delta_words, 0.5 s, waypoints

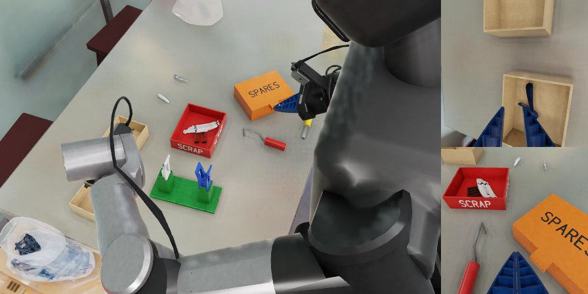R 152 864 724, -78 60 19, 24 0 97, 0. L -288 857 508, -31 86 40, 85 44 -29, 20. Camera 937, 0 82 57, 100 0 0

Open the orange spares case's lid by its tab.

R right 16 down 12 away 7 tipleft 1 L right 0 tipaway 0 open 1
